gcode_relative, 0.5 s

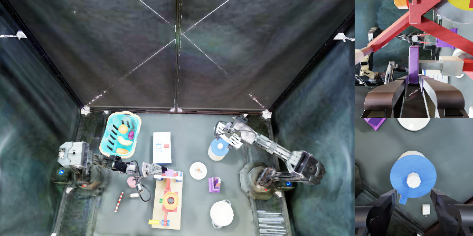R 159 -248 191, 2 3 -100, 69 73 4, 51. L 15 48 158, -6 -100 1, 1 -1 -100, 13. Camera -229 5 1247, 44 -1 -90, 2 -100 2

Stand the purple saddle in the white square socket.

T1 G91 G1 X0.2 Y0.3 Z-0.2 A0.0 B0.0 C-0.3 S51.2
T2 G91 G1 X-2.5 Y-0.3 Z-11.2 A0.1 B-0.2 C-0.1 S0.0
